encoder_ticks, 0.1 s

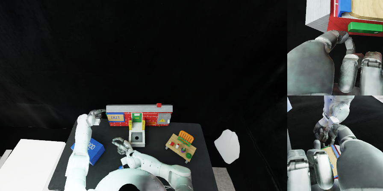R joints 50 -14 6 76 -16 -24 18, 436 171 146, 13 96 27, -70 -10 71, 36, tips -54 -68 200, -51 -114 199, -26 -72 102, -8 -80 92, 10 -88 83. L joints 59 -22 78 42 -63 11 -39, 696 274 193, 53 -83 -19, 39 44 -81, 0, tips -37 93 184, -39 99 185, -23 77 100, -6 82 91, 13 89 80. Camera -47 -36 1183, 68 -1 -73, 2 -100 3
2615,1885,2112,2918,1866,1778,2250,36,-54,-68,200,-51,-114,199,-26,-72,102,-8,-80,92,10,-88,83,2720,1797,2935,2530,1331,2168,1603,0,-37,93,184,-39,99,185,-23,77,100,-6,82,91,13,89,80

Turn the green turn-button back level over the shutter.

2615,1885,2112,2918,1866,1778,2250,38,-54,-69,200,-51,-114,199,-26,-72,102,-8,-80,92,10,-88,83,2667,1700,2789,2659,1506,2079,1598,0,-37,93,184,-39,99,185,-23,77,100,-6,82,90,13,89,80
